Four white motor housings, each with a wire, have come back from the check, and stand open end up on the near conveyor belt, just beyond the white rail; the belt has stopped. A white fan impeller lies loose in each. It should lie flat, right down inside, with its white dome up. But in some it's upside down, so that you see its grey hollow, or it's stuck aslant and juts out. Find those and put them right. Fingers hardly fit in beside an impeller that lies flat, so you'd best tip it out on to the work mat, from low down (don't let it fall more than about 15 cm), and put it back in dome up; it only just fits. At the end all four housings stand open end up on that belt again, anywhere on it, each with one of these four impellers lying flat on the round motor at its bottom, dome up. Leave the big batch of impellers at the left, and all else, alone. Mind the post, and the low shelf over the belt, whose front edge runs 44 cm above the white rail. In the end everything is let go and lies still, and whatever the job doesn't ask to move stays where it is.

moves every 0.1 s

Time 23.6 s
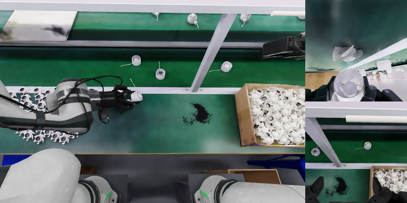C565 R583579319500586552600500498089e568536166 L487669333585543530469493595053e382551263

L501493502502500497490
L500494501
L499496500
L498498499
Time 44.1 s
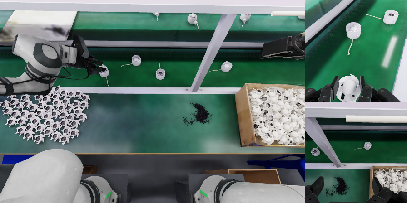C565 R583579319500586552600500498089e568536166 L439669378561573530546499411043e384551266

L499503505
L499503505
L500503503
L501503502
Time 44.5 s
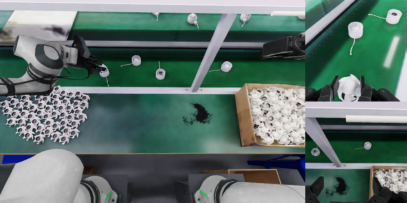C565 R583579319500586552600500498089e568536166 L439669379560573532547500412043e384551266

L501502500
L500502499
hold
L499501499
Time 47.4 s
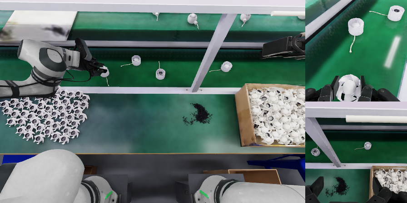C565 R583579319500586552600500498089e568536166 L440673379560573533548500412043e384554268

L499500500500501500526
L499500500500500500526
L500500499500500500526
L500500499499500499518
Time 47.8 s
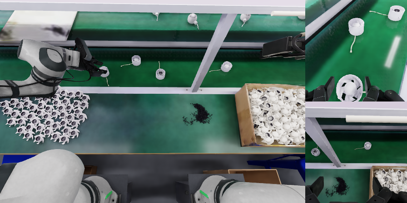C565 R583579319500586552600500498089e568536166 L439673380560573533548500412064e384554268

L500500499499500499509
hold
hold
hold
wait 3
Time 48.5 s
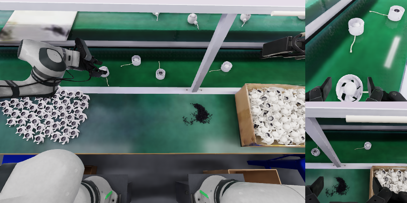C565 R583579319500586552600500498089e568536166 L439674380560573533548500412069e384554268

hold
hold
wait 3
L499487498
L497474497
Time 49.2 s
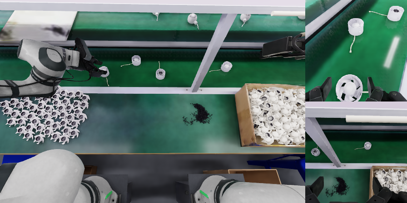C565 R583579319500586552600500498089e568536166 L439673380561573532547500412069e384554268

L512471495501501499500
L526471493501503498500
L528480490500503499500
L537488489500503498500
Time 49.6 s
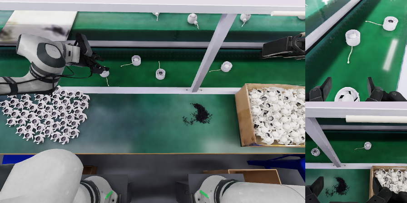C565 R583579319500586552600500498089e568536166 L445666380564570532545500410069e384553266

L540492489500503498500
L546495490501503497500
L536496494
L539496497502501497506
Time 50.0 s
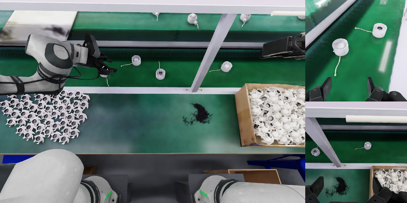C565 R583579319500586552600500498089e568536166 L456665377567569528539498408070e385552268

L542497499502501497506
L548496499503501496500
L539497500502500497500e500511509
L540497500503500496500
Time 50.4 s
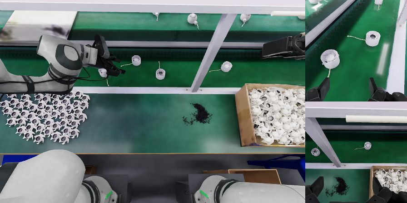C565 R583579319500586552600500498089e568536166 L467665376570567526536498407075e386554271

L542497500503500496500
L547497499504501496500
L538497500503501497500
L540497500503501497500
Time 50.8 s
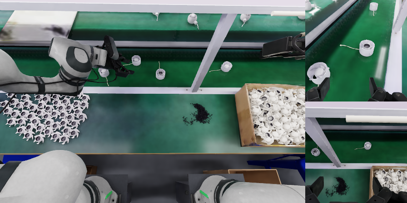C565 R583579319500586552600500498089e568536166 L479664375574563524533497406075e386558275

L542496500503501497500
L547496500504502497500
L537496500503501497500
L539496500503501497507
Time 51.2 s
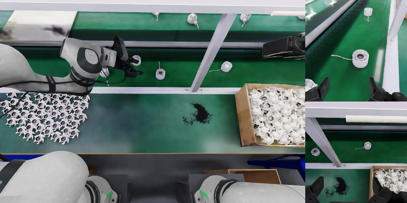C565 R583579319500586552600500498089e568536166 L491664374576561522530497404076e388561279

L541496501504501497507
L544496501504501496500
L535496502504500497500
L532500503503500497500
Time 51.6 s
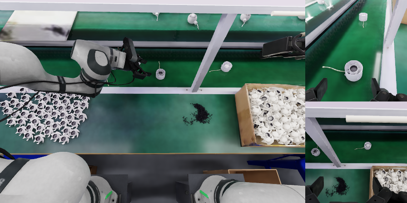C565 R583579319500586552600500498089e568536166 L501664372579558520527498404082e390564283

L527502504503500498500
L524503505503500498500
L519503506503499499500
L514507506503499499500
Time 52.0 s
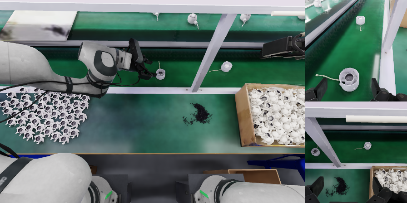C565 R583579319500586552600500498089e568536166 L508664372581556519525497403082e392567286

L509510506503499500500
L506513506503499501500
L505513506503498501500
L505512506504498501500
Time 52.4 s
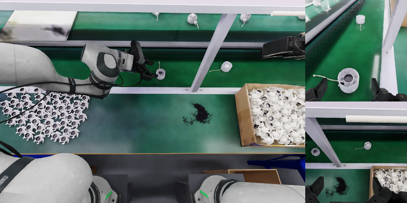C565 R583579319500586552600500498089e568536166 L510667372581556519525496403082e393570288

L505509506504499501500
L504509505504499501500
L504509506504499501500
L503508505504499501500
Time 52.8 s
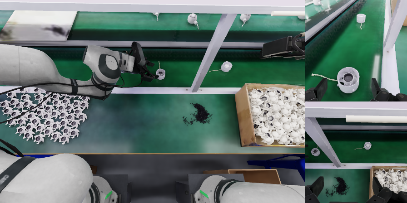C565 R583579319500586552600500498089e568536166 L511669372581556519526496403082e394572289

L503506505504499501500
L502504505504500501500
L502502505504500501500
L502502505504500502500
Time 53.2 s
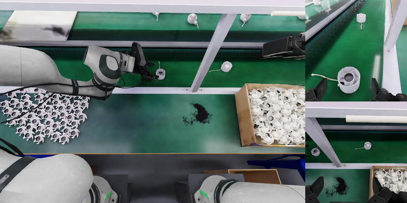C565 R583579319500586552600500498089e568536166 L511670373581555520526497403082e394573289

L502502503503499501500
L502501502
hold
hold
